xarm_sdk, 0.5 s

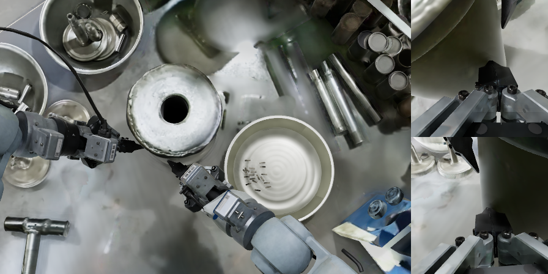R 374 4 118, 62 54 -57, 67 -75 1, 0. L 414 55 129, -11 -72 -68, -90 36 -24, 0. Camera 256 -44 1160, 15 -3 -99, -17 -99 0
right.set_servo_cartesian([374.3, 3.6, 118.2, 178.7, -55.1, 42.8])
right.set_gripper_position(0)
left.set_servo_cartesian([413.7, 54.9, 128.8, -160.9, -43.9, -125.4])
left.set_gripper_position(0)

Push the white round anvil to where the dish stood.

right.set_servo_cartesian([401.6, -17.9, 126.3, 175.4, -55.6, 43.2])
left.set_servo_cartesian([429.2, 28.4, 146.0, -156.6, -45.3, -127.8])
left.set_gripper_position(4)
